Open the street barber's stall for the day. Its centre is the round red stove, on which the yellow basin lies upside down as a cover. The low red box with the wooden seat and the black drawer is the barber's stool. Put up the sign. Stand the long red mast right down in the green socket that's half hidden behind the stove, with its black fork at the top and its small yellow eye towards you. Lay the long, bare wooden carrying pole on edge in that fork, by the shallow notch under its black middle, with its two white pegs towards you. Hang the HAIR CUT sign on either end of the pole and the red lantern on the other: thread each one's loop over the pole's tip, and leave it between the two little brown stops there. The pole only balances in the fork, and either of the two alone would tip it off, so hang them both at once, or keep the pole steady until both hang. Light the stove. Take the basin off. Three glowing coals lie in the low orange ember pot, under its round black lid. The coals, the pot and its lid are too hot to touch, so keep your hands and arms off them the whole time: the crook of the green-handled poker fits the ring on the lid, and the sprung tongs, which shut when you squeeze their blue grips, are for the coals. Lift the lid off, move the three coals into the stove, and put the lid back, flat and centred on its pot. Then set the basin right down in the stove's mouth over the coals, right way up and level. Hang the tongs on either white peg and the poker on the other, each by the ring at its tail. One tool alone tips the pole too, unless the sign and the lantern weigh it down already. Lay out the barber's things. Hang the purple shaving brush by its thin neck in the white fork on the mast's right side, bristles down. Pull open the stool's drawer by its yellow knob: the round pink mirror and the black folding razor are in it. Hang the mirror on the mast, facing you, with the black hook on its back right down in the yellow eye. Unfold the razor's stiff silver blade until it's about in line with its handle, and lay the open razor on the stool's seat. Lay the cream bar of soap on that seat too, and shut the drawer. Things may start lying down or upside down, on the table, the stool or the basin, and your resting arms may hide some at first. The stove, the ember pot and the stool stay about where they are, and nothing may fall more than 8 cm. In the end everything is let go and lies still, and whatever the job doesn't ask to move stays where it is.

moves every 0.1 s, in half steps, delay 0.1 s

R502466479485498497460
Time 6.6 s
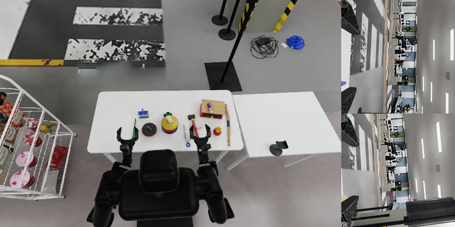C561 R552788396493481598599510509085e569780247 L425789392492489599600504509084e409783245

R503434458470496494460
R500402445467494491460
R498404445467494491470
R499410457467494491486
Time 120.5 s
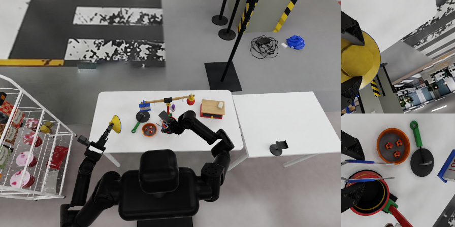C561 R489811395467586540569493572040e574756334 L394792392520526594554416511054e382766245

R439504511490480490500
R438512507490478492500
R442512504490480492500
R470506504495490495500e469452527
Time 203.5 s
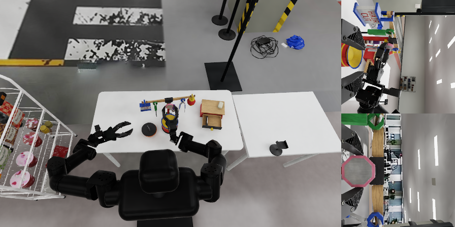C561 R498786430487475596599503514058e568770325 L435781383592500539539500408038e360736291

R499508504
R499508504
R498512500
R498514500
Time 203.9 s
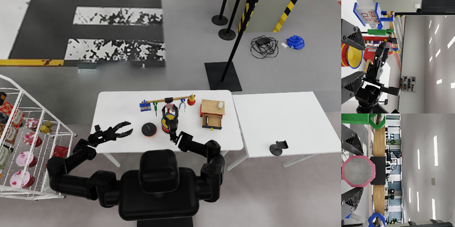C561 R498787431487474596599503514058e566770325 L435781383592500539539500408038e360736291

R500512500
R500512500
R498512500
R498512498
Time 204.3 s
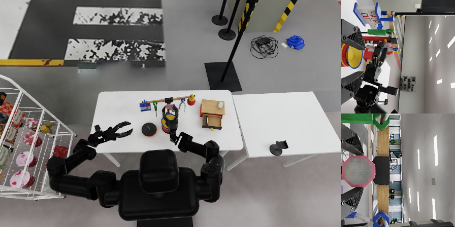C561 R498790432487474596599503514058e564771325 L435781383592500539539500408038e360736291

R500512498
R500512500
R498512500
R498506500
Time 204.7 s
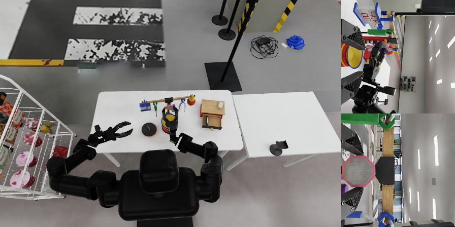C561 R498792431487474596599503514058e562772324 L435781383592500539539500408038e360736291

hold
hold
hold
R500500500500500500514
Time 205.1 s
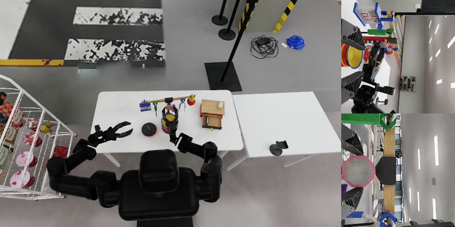C561 R498793432488474596599503514058e562773324 L435781383592500539539500408038e360736291

R500500500500500500510
R500500500500500500508
hold
hold
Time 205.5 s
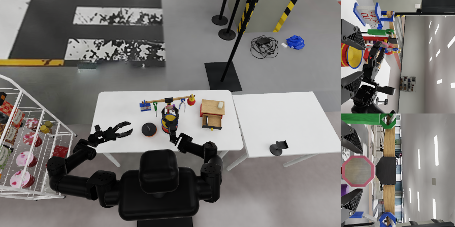C561 R498793431488474596599503514066e562773324 L435781383592500539539500408038e360736291

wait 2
R504508471
R508516441
R508522443
R528524459485500499500
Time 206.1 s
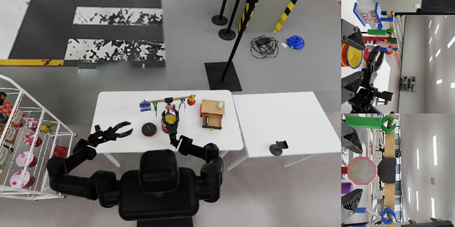C561 R499794425488474596599503514066e566773322 L435781383592500539539500408038e360736291

R552524466475504499500
R547518471479504498500
R542516479478502501500
R559522487469504500500
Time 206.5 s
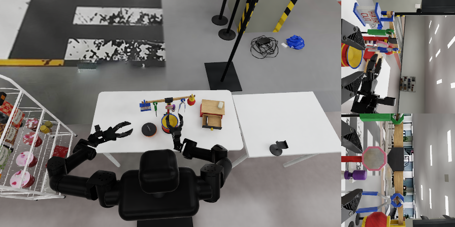C561 R508799419490488599599504511066e578770319 L435781383592500539539500408038e360736291

R548512494479502498500e555476480
R541506491480500500500e549476479
R559518489471504500500
R550510493479504498500
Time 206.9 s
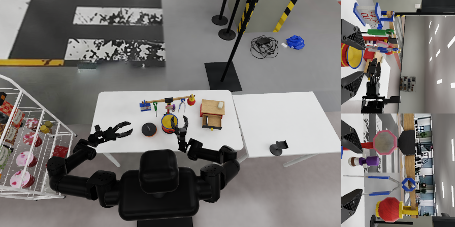C561 R521804417493510599600506506066e590763315 L435781383592500539539500408038e360736291

R542504495480504500500
R556514494471504500500
R549504498482504500500
R546502496482502500500
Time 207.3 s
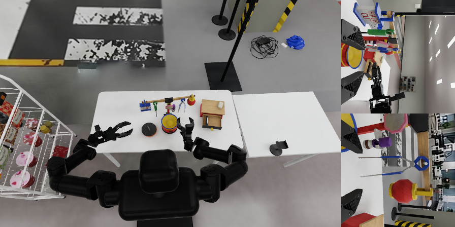C561 R529807416496524597600506503066e598756312 L435781383592500539539500408038e360736291

R558516492471504500500
R553504497481504498500
R545500499482502500500
R558516492471504500500
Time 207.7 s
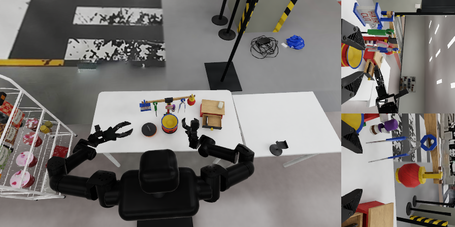C561 R540811413497543590600507500066e605748310 L435781383592500539539500408038e360736291

R551502499481504498500
R545500501481504498500
R558516494471504500500
R551504499481504498500
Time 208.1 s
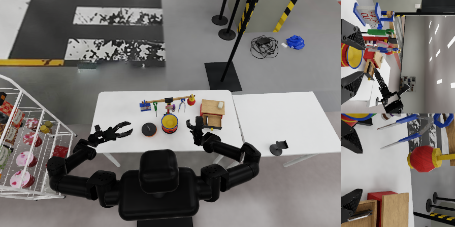C561 R549815412500557582600506496066e609742308 L435781383592500539539500408038e360736291

R553502501481504498500
R560516493471504500500
R558502502481506498500e509486492
R552500503483504498500e503492497
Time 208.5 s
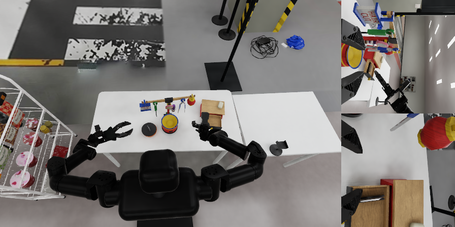C561 R560817411502570571600505492066e611736307 L435781383592500539539500408038e360736291

R550514493477504499500
R555510498479506498500
R534500505489504498500
R528500504492502500500
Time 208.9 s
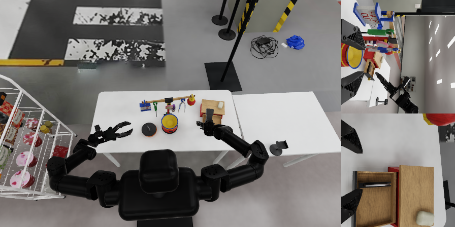C561 R569820409504579561599503489066e612734307 L435781383592500539539500408038e360736291

R522504497490502500500
R527502500491502498500
R521502502492502500500
R518502500492502500500
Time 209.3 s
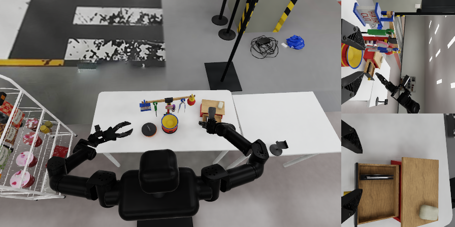C561 R573821409505583555599501488066e611734308 L435781383592500539539500408038e360736291

R515500503494500499500
R515500501494500499500
R515500501494502501500
R513500501
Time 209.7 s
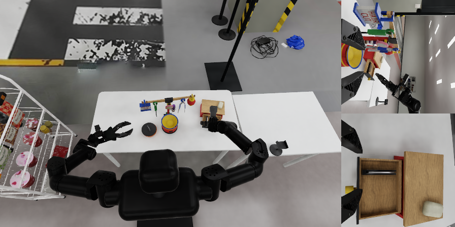C561 R576822408506586550599501487066e611733309 L435781383592500539539500408038e360736291

R507498503
hold
hold
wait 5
R502520510500500498460
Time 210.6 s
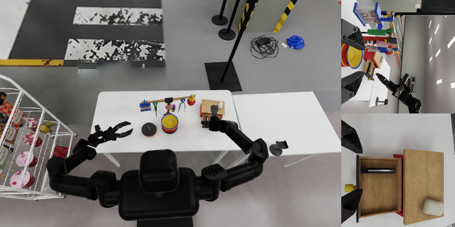C561 R577822409505587550599501487066e611734310 L435781383592500539539500408038e360736291

R502538520498500498460
R498544519498500500465
R499538515498500500481
R500528510498500500492
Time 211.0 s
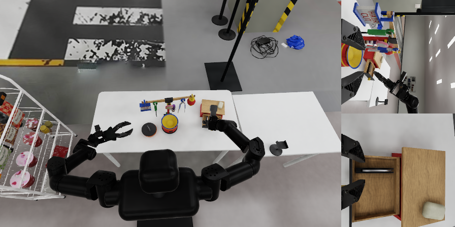C561 R578828413506587550599501487029e608736313 L435781383592500539539500408038e360736291

R499524506
R501522506
R499520504
R497520503
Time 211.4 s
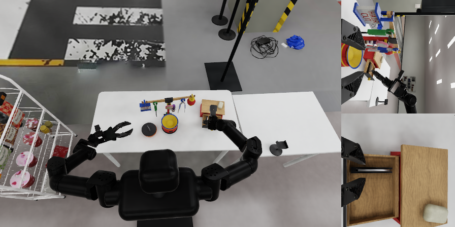C561 R578831415506587549599501487026e606738315 L435781383592500539539500408038e360736291

R499518504
R499518504
R498516502
R496512499
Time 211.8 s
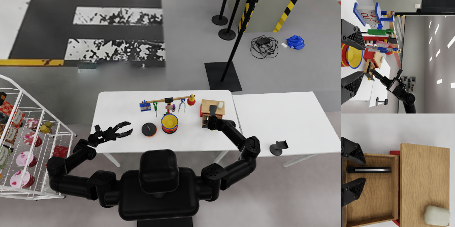C561 R578834416506587549599501487026e605739317 L435781383592500539539500408038e360736291

R498508498
R498506498
R497506497
R497504497
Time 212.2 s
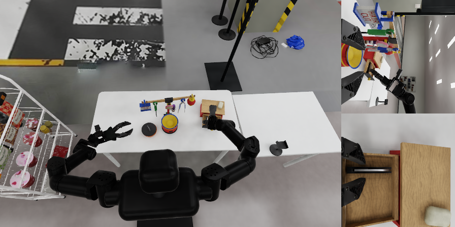C561 R578835416506587549599501487026e605740317 L435781383592500539539500408038e360736291

R497504497
R498504498
R498502498
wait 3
R500500500500500500474
R500500500500500500474
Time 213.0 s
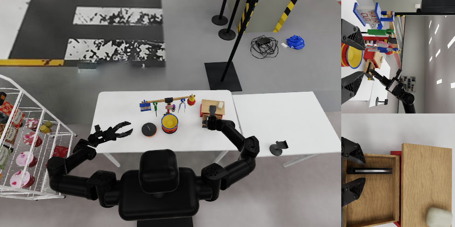C561 R578835416506587549599501487023e605740317 L435781383592500539539500408039e360736291

R500500500500500500481
R500500500500500500495
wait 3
R496470499502498502497 L516498499501504494500
R489442496505496503497 L531496500503510485500
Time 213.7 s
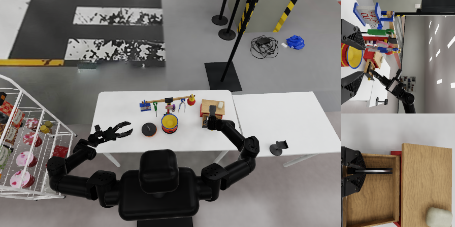C561 R577834415505587549599501488004e605739316 L437780383592498538538500408039e361737292

R488420501507496505497 L539500500504512481500
R491444504505496503497 L523504501502506489500
R473458500512488510497 L529502500503510487500
R452458488520480516497 L541496499506514478500
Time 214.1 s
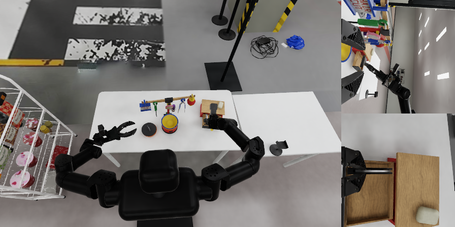C561 R575824415500585552599505491004e609735313 L443780382594488532532498405039e364743297

R466472487513486512497 L537502500503510485500
R460476484513486514497 L535502501503510485500
R446466485520480518497 L543496501505514476500
R440464478523476520497 L561498499506520472500
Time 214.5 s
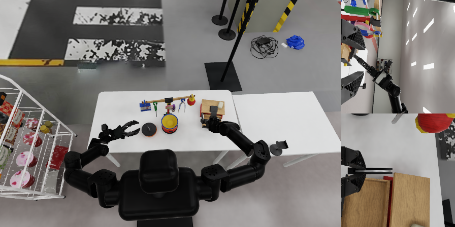C561 R566817413484577561599516505004e613732306 L451778382594474522522498403039e372751303

R438466477523476520497 L555500500507518474500
R439468474523476520497 L554498505507516474500
R439468474521476522497 L556498502506516472500
R441470474521476522497 L533502503503508485500
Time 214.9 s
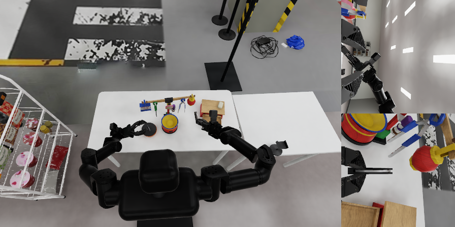C561 R553809409462562569592528526004e616729299 L463777382588454507507500400039e386762311

R444470475521478520497 L507506505
R441470474521478520497 L491504506
R440468476523476520497 L497502503
R442470476523476520497 L496502501
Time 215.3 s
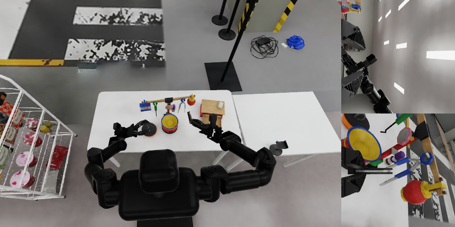C561 R538800404439540569579536549004e617730296 L466777382587450504505500400039e392766314

R442470478521478520497 L496502501
R442470478521478522497
R440470480523476522497
R442472480521476520497
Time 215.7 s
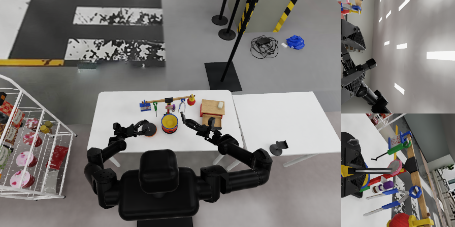C561 R527793400425521563565538566004e615734297 L466777382587450505506500400039e392766314

R442470480521478520497
R442468480523478520497e476556511
R440470480523476522497e470562513
R446464485523478522497
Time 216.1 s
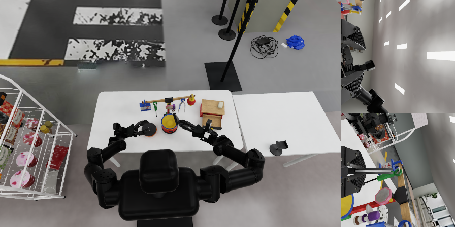C561 R514787394413500550547534582004e611744301 L466777382587450505506500400039e392766313

R444464486523480522497
R443464484523478522497
R443466484523478522497
R444464486525478519497
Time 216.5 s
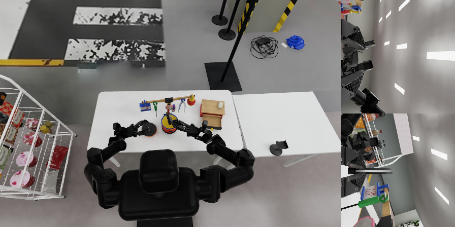C561 R502780389408478533527526593004e603755306 L466777382587450505506500400039e392766313

R442460486525478521497
R467474497515488513497
R471480500512490510497 Le503508493
R470476494515488511497 Le503508493
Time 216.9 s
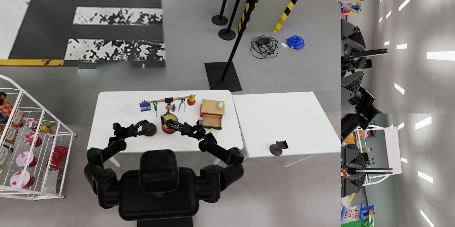C561 R492774386408464516511516598004e592763312 L466777382587451505505500400039e392766313

R463472492515486513497 L498498502
R482484500508494509497
R486486503508496507497e473516506
R484486499508494507497
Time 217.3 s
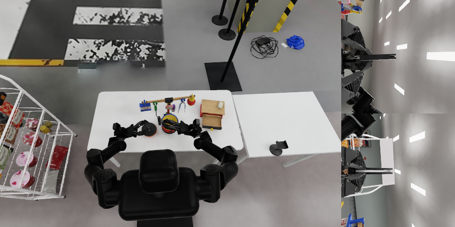C561 R487770384410457506503508600004e585767315 L466777382587450505506500400039e392767313

R481486498508494507497
R487490499505494505497
R490488500505496505497
R490488502505496505497
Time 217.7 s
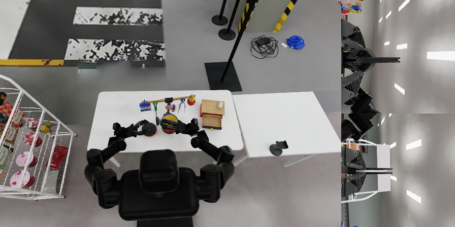C561 R483768383412453500498504600004e580770317 L466777382587450505506500400039e392767313

R488488501507496505497
R488488501507496505497
R494492501
R499494504
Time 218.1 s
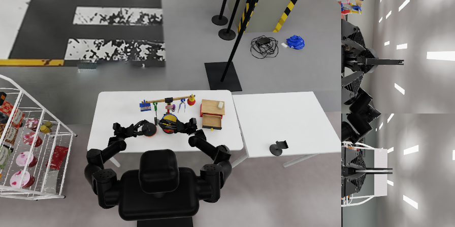C561 R481767382413450495494500600004e577771318 L466777382587450505506500400039e392767312

R503496505
R501496504
R501496504
R501496504
R500496502
hold
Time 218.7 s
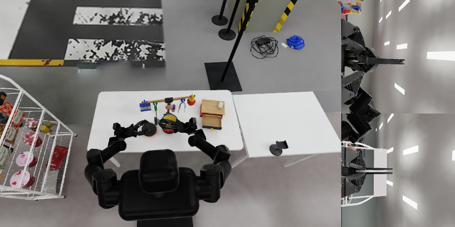C561 R481767382413450495494500600004e576771319 L466777382587450505506500400039e392766313

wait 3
L529482502498500502500
L560464503499500504500
L549466498
L522480497
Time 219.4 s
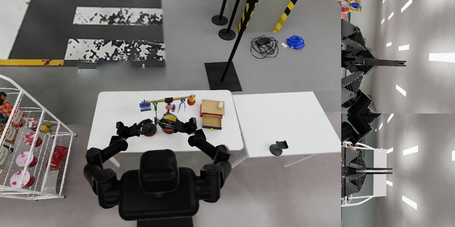C561 R481766382414450495494500600004e576771319 L473773382587452506506499400039e391765313

L510492500
L511490502
L511490502
L511490502
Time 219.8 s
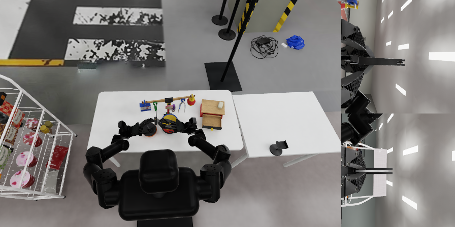C561 R481766382413450495494500600004e576771319 L477771382588452505506499400039e391764314

L506494501
hold
hold
hold
